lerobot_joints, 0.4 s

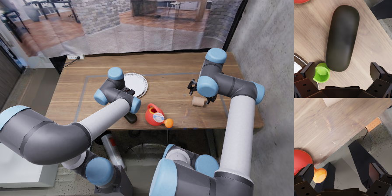R joints -204 -116 115 -88 -91 17, 327 -252 303, -2 0 -100, -65 -76 2, 85. L joints -209 -94 127 -124 -90 102, 416 176 126, 1 0 -100, -76 65 -1, 85. Camera -173 30 1054, 56 -1 -83, -2 -100 -1
{"right_j1.pos": -203.7, "right_j2.pos": -116.1, "right_j3.pos": 115.3, "right_j4.pos": -88.1, "right_j5.pos": -90.9, "right_j6.pos": 16.6, "right_grip.pos": 100, "left_j1.pos": -208.7, "left_j2.pos": -93.9, "left_j3.pos": 127.1, "left_j4.pos": -123.6, "left_j5.pos": -89.8, "left_j6.pos": 101.7, "left_grip.pos": 100}

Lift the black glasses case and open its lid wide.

{"right_j1.pos": -203.7, "right_j2.pos": -116.1, "right_j3.pos": 115.3, "right_j4.pos": -88.1, "right_j5.pos": -90.9, "right_j6.pos": 16.6, "right_grip.pos": 100, "left_j1.pos": -209.1, "left_j2.pos": -89.9, "left_j3.pos": 127.6, "left_j4.pos": -127.5, "left_j5.pos": -90.0, "left_j6.pos": 112.0, "left_grip.pos": 100}
